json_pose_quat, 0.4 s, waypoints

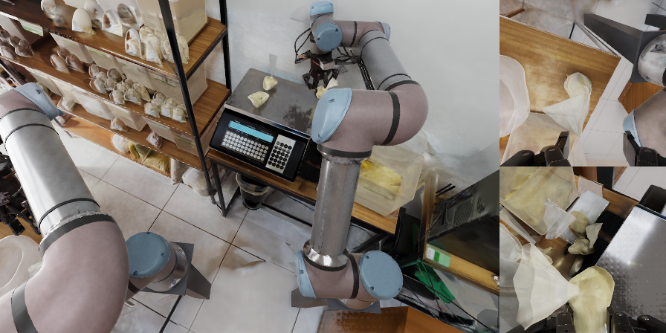R 682 -199 245, -25 -21 -94, -24 96 -15, 33. L 22 583 373, -50 -21 -84, 4 -97 22, 60. Camera -121 35 1058, 48 2 -88, 8 -100 2
{"right": {"position": [0.682, -0.199, 0.245], "rotation": [0.140, 0.109, -0.980, 0.092], "gripper": 0.033}, "left": {"position": [0.022, 0.583, 0.373], "rotation": [0.112, 0.959, -0.011, -0.261], "gripper": 0.060}}

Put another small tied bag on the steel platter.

{"right": {"position": [0.724, -0.070, 0.228], "rotation": [0.124, 0.319, -0.931, 0.123], "gripper": 0.000}, "left": {"rotation": [0.114, 0.959, -0.012, -0.261]}}
